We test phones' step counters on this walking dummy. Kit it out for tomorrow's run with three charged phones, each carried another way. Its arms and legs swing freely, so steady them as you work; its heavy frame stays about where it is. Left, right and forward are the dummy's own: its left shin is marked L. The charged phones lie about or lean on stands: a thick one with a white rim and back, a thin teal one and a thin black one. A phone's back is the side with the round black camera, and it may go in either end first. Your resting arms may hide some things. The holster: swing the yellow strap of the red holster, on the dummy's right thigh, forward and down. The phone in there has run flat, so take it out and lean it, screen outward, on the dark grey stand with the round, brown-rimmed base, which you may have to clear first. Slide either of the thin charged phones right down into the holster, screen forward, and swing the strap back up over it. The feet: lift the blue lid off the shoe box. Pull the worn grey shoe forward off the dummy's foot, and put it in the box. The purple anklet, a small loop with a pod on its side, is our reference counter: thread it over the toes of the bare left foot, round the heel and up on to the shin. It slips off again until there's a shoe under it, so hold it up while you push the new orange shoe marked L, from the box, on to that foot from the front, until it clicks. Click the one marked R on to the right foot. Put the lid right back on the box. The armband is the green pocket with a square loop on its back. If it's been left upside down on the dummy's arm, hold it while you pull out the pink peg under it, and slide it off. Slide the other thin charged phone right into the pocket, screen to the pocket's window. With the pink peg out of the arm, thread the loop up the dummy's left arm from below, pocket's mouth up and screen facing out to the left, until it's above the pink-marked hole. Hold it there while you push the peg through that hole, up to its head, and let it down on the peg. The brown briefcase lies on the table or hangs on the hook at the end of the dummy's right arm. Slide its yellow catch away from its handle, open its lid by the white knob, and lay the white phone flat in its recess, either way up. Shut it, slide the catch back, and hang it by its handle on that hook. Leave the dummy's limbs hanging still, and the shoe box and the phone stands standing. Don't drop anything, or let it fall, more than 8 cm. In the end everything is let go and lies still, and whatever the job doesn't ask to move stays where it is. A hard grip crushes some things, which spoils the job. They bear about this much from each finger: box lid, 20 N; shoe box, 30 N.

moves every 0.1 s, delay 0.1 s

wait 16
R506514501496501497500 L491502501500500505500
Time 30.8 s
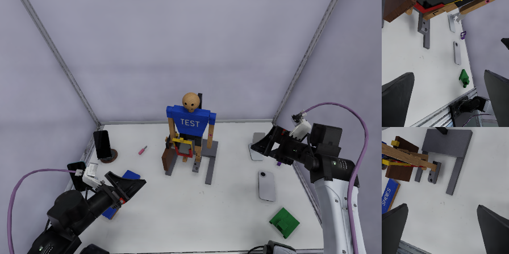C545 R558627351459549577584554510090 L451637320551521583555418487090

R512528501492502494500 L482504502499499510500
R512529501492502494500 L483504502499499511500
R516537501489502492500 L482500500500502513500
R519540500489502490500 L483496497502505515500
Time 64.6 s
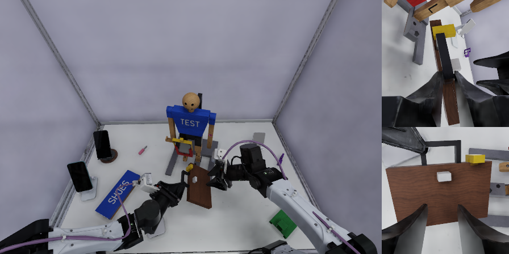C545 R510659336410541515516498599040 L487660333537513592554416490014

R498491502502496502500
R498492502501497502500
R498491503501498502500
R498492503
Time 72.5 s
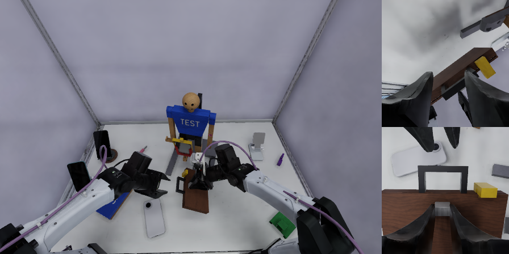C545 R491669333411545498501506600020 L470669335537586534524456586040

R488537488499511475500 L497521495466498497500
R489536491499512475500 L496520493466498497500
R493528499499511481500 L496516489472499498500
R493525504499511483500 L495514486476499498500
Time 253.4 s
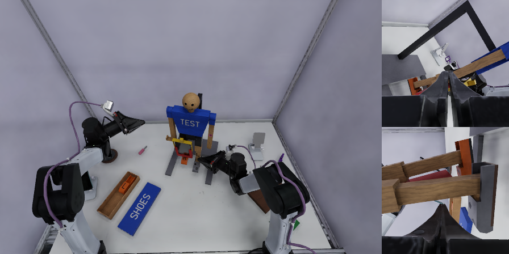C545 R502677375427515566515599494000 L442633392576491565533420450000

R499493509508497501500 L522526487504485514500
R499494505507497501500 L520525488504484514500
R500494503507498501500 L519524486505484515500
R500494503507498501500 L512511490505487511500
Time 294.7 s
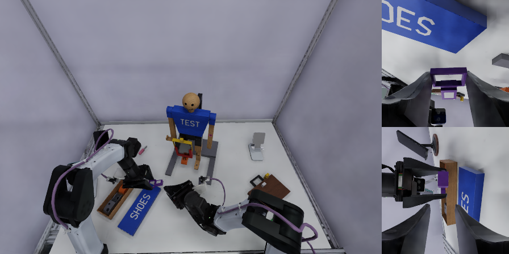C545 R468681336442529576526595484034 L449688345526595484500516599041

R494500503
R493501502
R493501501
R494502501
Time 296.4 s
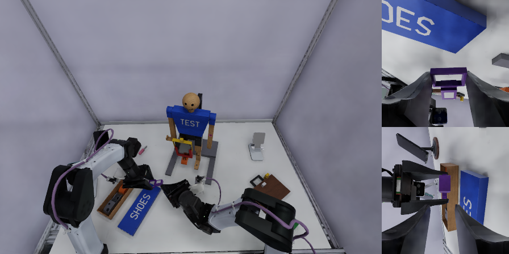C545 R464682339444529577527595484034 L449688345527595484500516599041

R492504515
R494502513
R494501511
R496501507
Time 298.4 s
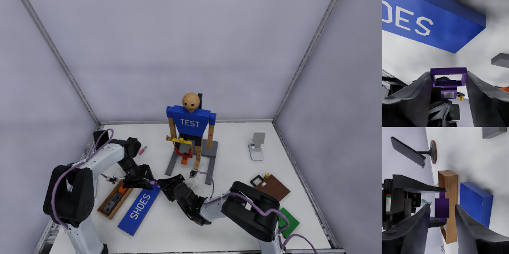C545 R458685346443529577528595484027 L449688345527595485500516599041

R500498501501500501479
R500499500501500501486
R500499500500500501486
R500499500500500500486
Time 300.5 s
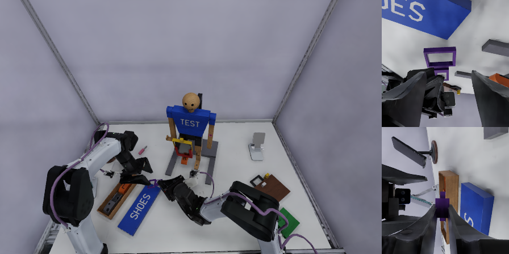C545 R458685346443529577527595485015 L448680349527595487500514599054

R521503503491504503490 L517483499520518513500
R535506505485506505490 L518484502523518514500
R545508504480508507490 L516487507525517514500
R535509501483506506490 L508491510520512511500
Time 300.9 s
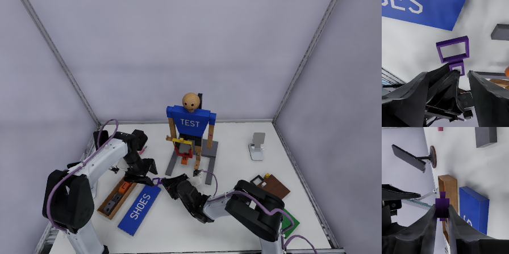C545 R464685349445532577524594478015 L454677346516599494516503599051

R535514499481506506490 L507494510520511511500
R536518497479506506490 L508495509520512512500
R531518495482504505490 L506495508518510510500
R536516497480506505490 L511493507520512510500
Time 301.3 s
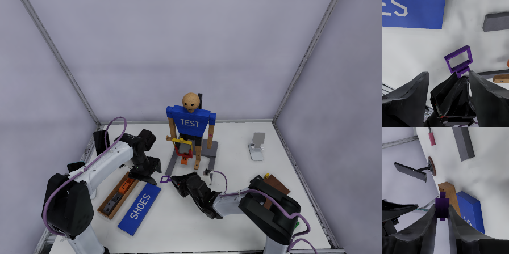C545 R475686351448541575517591462015 L458676347507600506528492596051

R537516496479506507490 L511492508521513511500
R530516494482505505490 L507493508519510510500
R535517496480506505490 L510492509520512510500
R536518494478506506490 L511491510522512511500
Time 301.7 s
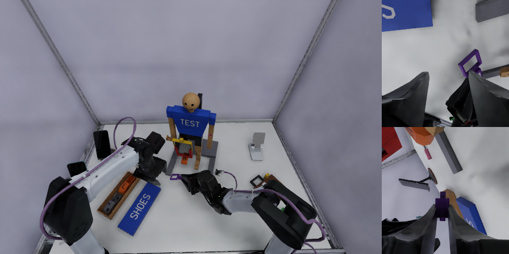C545 R485687354451549572510585449015 L463676347500598517541484590051

R530517492481504505490 L507492510519510509500
R536518494480506505490 L510490510521511510500
R535520492478505506490 L511489511523512510500
R528519490481504505490 L508489511521510508500
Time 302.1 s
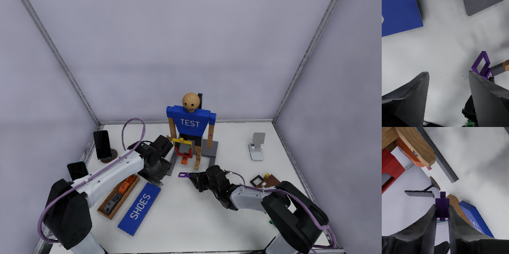C545 R494688356453557567502577437015 L466676347495596529553478582051

R532518492480505505490 L511488511522511509500
R529518489480504505490 L513486513524512509500
R525516496483504506490 L515485514527514511500
R521513505488506505490 L518484513528516512500
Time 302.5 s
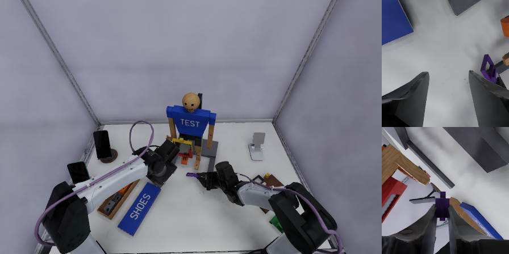C545 R504690358454564561495567426015 L470676348492591542565473571051

R509510503492504504490 L519482514529516511500
R500508499494501503490 L519480516530515511500
R498509497495500502490 L519479516530515511500
R499510497495501502490 L520477516530515510500
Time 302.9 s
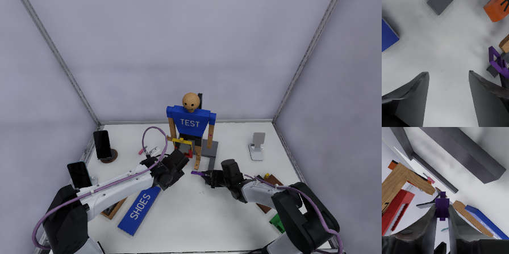C545 R508690360454566560491564424015 L476676348491581558580471552051

R500511498495501501490 L520475516531515510500
R500511498495502501490 L520474516531515509500
R500510498496501501490 L521472515531515508500
R500506499497501501490 L522470515531515508500
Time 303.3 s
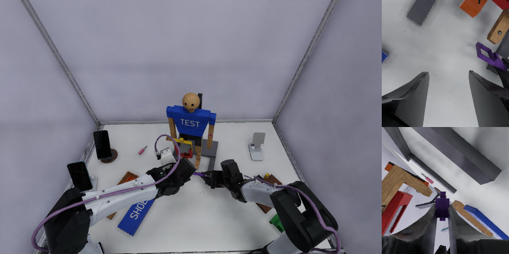C545 R508692359454567558490562422015 L482677349495568573592475530051

R500502499 L523469514531515507500
L524467513531515506500
L525466512531515506500
L525466511530514505500
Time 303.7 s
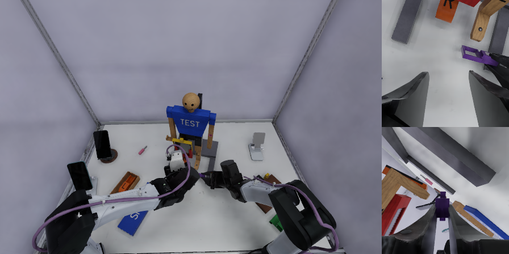C545 R508693359454567557489560421015 L488676350503554584598483507051

L519467509525509502500
L517471508523507501500
L514476506520506500500
L513482504518506501500
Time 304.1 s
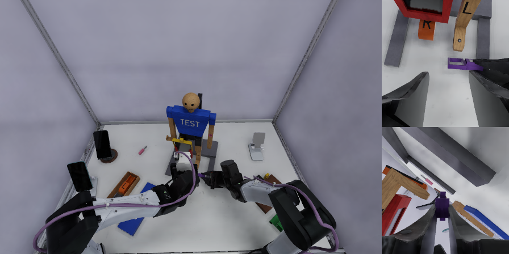C545 R508693359454567557489560421015 L493672352513538591599490490051

L511485502516505501500
L512484501515505500500
L512484500515506500500
L513484499515506500500
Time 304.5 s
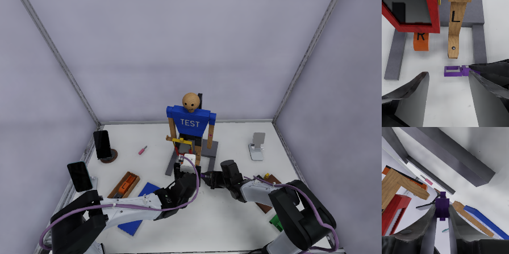C545 R508693359454568557489560421015 L496671353518530594598497482051

L510486498512505498500
L509486498509503496500
L506487497507502495500
L505488497506501494500
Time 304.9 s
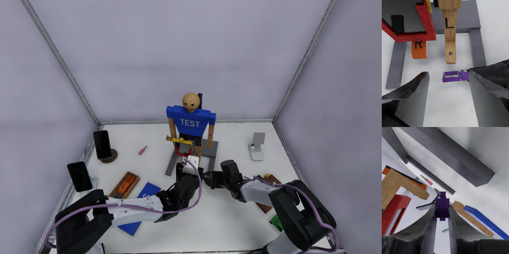C545 R508693359454568557489560421015 L498670354521524595598503478051

L505490496505501494500
L504492496504501495500
L503492496503500495500
L503491499503500495500
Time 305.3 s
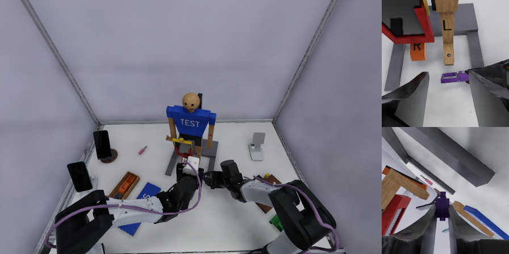C545 R508693359454568557489560421015 L498669353522522595597502477051

L501491501503499496500
L499493501502499497500
L499496501
L498498501
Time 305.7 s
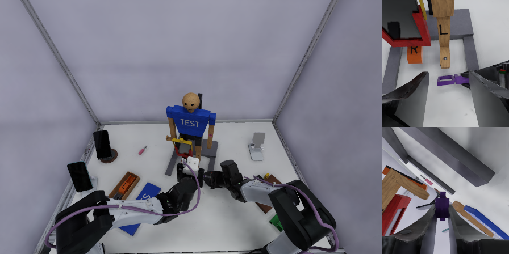C545 R508693359454568557489560421015 L499668353524519595597499476051

L498499500
L498499500
hold
hold
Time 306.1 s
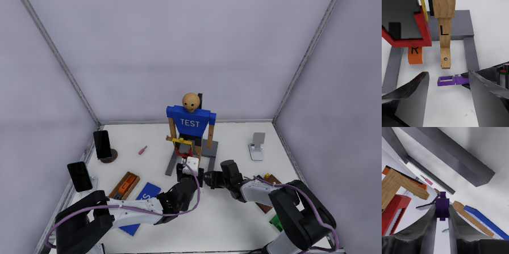C545 R508693359454568557489560421015 L499667353523518596597499477051

hold
R501499503 L503502514500500500490
R502497506499500501490 L507504529500500500490
R502497506 L509504529500500500493
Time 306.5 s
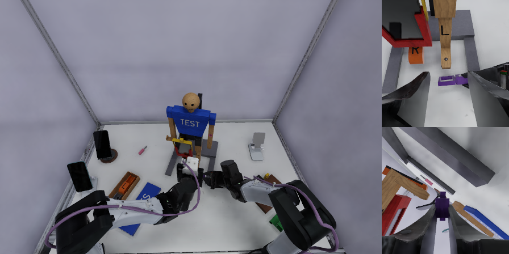C545 R508693359454568557489560421015 L499668354522518596597499477045

R500497505 L513503539
R498498502 L516500541
R497500500 L518498540501503498500
R497500500 L516500540501503499500
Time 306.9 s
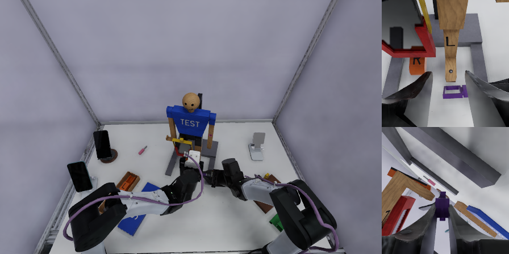C545 R509692360454568557488559420015 L500670364519519596598500480041

R498500501 L515501538501504499500
L516500535501504499500
R499502499 L515500533501504499500
R499502499 L512499523501503499500
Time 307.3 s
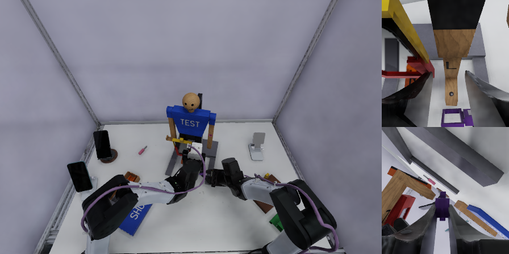C545 R509692360453568557488559420015 L502672374519519596598501480041

L509498515500503499500
L506498509
L505498508
L505498508
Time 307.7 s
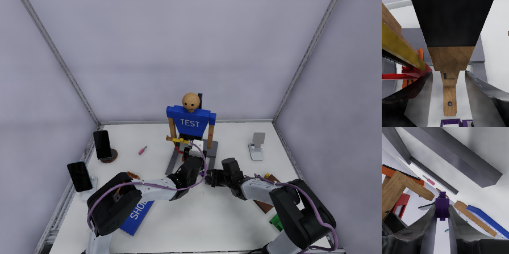C545 R509692360453568557488559420015 L504672377520519596598500479041

L504498508
L503499507
L501502505
L500503503499500501471
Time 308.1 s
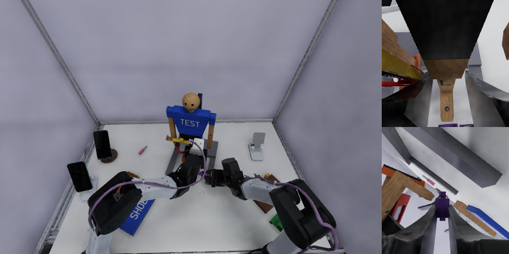C545 R509692360453568557488559420015 L505671378523518596597499477041

L499503501500500501471
L499502500500500501480
L501502499500501500485
L501502499500501500485
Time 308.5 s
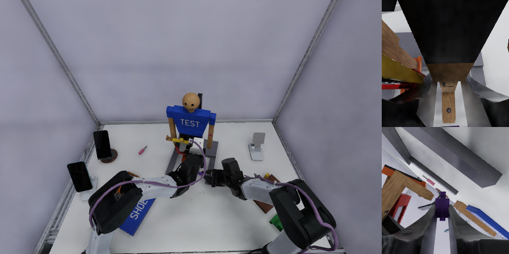C545 R509692360453568557488559420015 L505671379522518596598499478029

L500502499500500500485
R502499507500501501490 L500502499
R504498514500502502490 L501502499
R505497521500503503490 L500502499
R507495525500504503490 L500502499
R507494525500503503490
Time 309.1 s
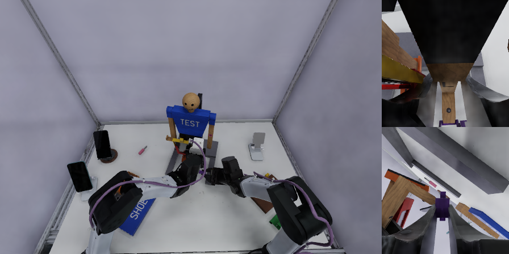C545 R509693364454568557487558420015 L505671379522518596598499478029

R506494524500503504490
R504496515499502503490
R505499512498501502490
R504499511498501502490 L500502499
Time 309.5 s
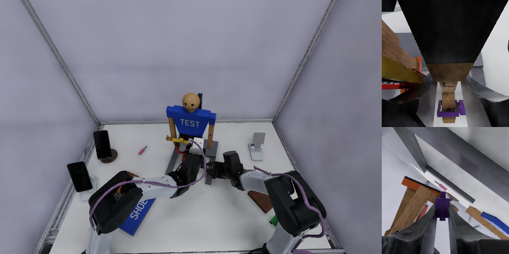C545 R510691371454566559483559421015 L505671379522518596598499478029

R505498513498501502490
R504499510 L500502499
R503499507500500501490
R503500506501500500490 L500501498
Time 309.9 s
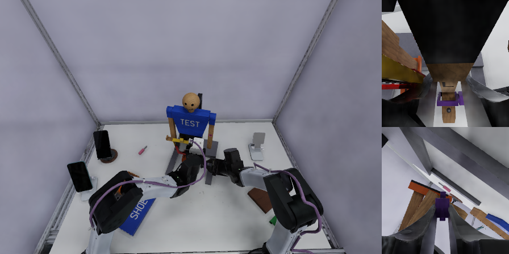C545 R511691375454566559482558421015 L505671379522518596598499478029

R504501508502500500490 L500501499
R504499511503500500490
R504496513505500500490 L500501499
R503494511505500501490
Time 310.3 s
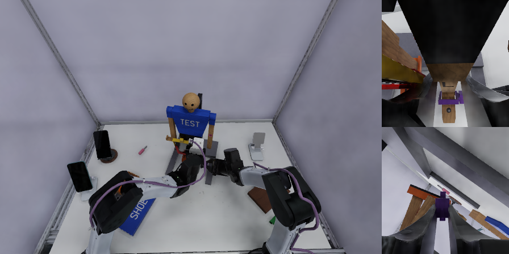C545 R512693375455567559483558420015 L505671379522518596598499478029

R502492509505500501490 L500502499
R501493507504500501490
R501493507503500501490
R501494506503501501490
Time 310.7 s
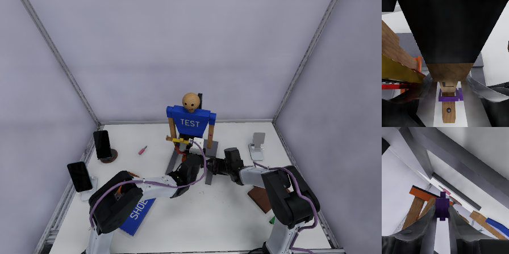C545 R512692376454566560483559421015 L505671379522518596598499478029

R501494506503501501490
R501495505
R501497504
R501498502
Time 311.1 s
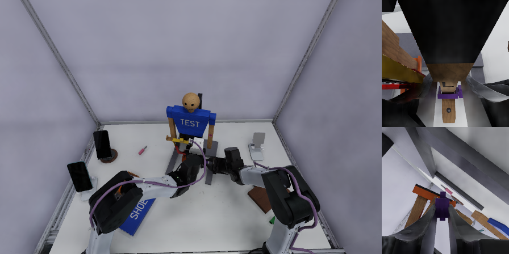C545 R512691378454565561483561422015 L505671379522518596598499478029

hold
hold
hold
hold
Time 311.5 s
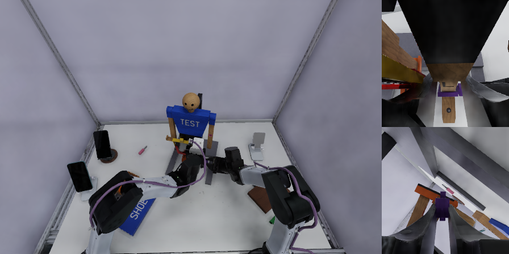C545 R512691378454564562482561423015 L505671379522518596598499478029

R501500502504500499490
R502500505508500498490
R502500507511500497490
R503500507514501497490
R503499508516501496490
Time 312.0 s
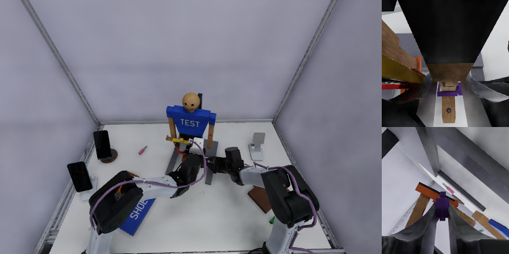C545 R512691379454561564484565426015 L505671380522517596598499478029

R503497508517502496490
R503496508518502495490
R503494508518503495490
R504493508519504494490
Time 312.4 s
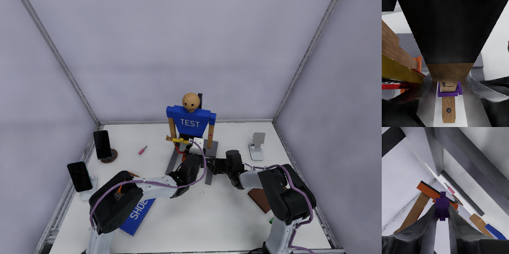C545 R512691380453554570486574434015 L505671380522517596598499478029

R505492509519505494490
R505491508520505495490
R505491508520505495490
R505490507520505495490
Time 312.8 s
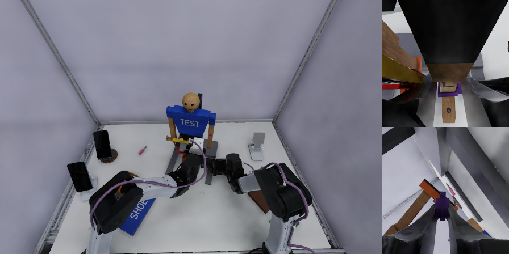C545 R512691380455546577488582444015 L505671380522517596598499478029

R505490507520505494490
R505490506520505494490
R504490505520505494490
R504489503520505494490
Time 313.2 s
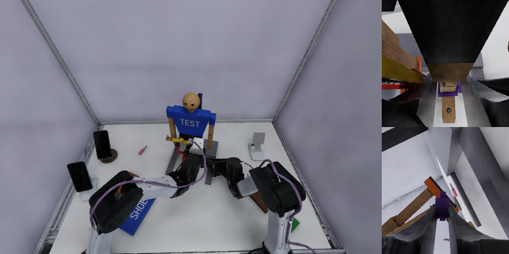C545 R513690381455535582491590457015 L505671380522517596598499478029

R503487501519505494490
R503484499517505495490
R502480497514505496490
R502476495511504497490
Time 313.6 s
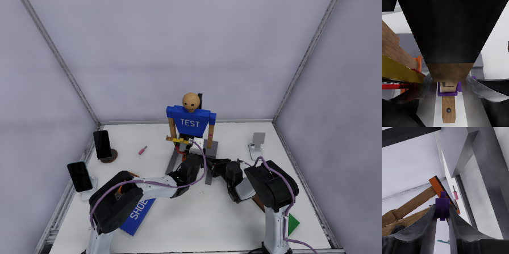C545 R513689381458525587494595470015 L505671380522517596598499478029

R501474493509503498490
R501477494507502499490
R501479494506502499490
R500484495505501499490
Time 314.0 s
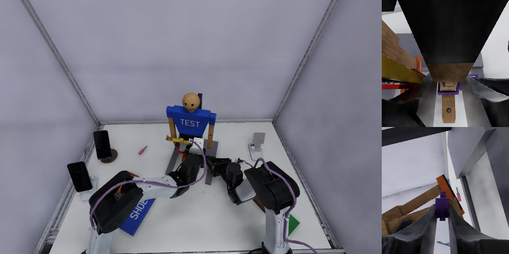C545 R513686381460521589495597475015 L505671380522517596598499478029

R501487495504501500490
R501487495504501500490
R501487495504501500490
R500488496504501500490
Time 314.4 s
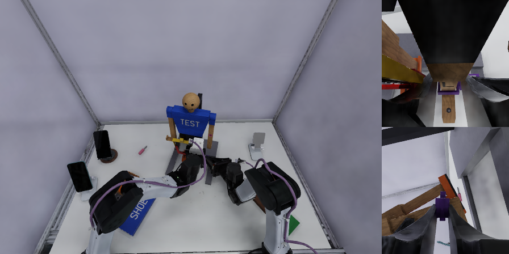C545 R513685380461520590495597476015 L505671380522517596598499478029

R499491498503500500490
R500497499
hold
R500503499
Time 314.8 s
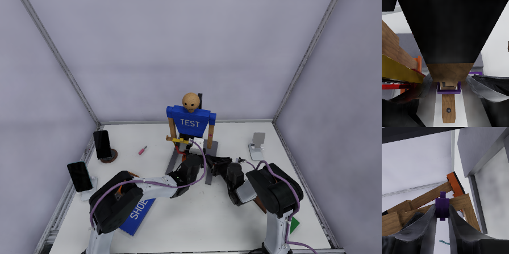C545 R513682380461517591494598480015 L505671380522517596598499478029

R500502500
hold
R500502500
hold
R499502500
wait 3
L500501499499500501514
L500501499499500501509
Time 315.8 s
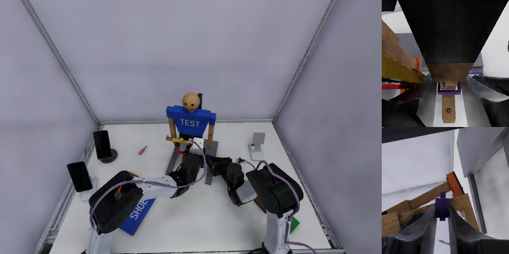C545 R513682380461517591495598480015 L505671379522518596598499478029

L500501500500500501507
L504484505505500496500
L506478506507500495500
L506478506507500495500
